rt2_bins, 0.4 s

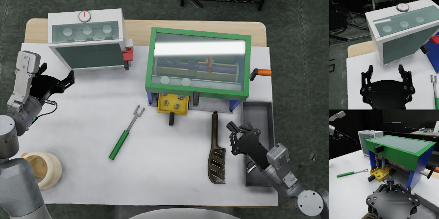R 324 -134 165, 76 64 -11, 65 -76 0, 2. L 468 331 172, 78 -21 -58, -27 -96 -1, 69. Camera 176 40 1036, 22 0 -98, 1 -100 0

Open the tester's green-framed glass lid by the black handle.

0 141 162 132 144 108 119 251 128 128 128 128 128 128 0
